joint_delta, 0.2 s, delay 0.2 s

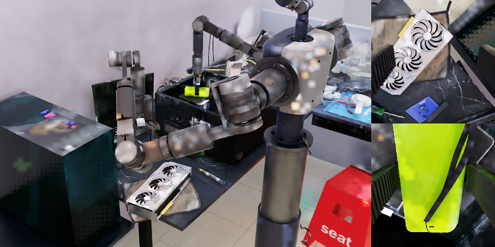R joints -30 82 66 -59 27 114 -12, 609 -262 225, -1 0 -100, 50 -87 0, 64. L joints 24 59 -55 -98 111 -132 -7, 387 417 320, 1 1 -100, 65 76 1, 75. Camera -625 1514 1222, 52 -71 -48, -81 -59 0

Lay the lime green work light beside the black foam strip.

R510500501499502511501473
